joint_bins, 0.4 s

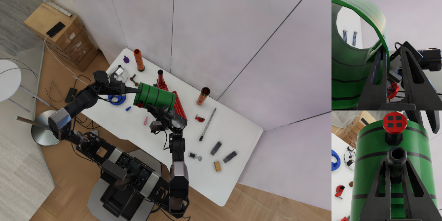R joints 32 115 -89 -21 53 -51, 343 47 418, 8 100 -4, 67 -2 74, 14. L joints -12 97 -90 11 -42 -65, 377 129 454, 54 -81 -23, -6 -32 95, 18. Camera 165 -159 1323, 22 14 -97, 53 -85 0

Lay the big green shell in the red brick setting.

128 128 129 127 128 128 0 148 126 115 149 109 137 46
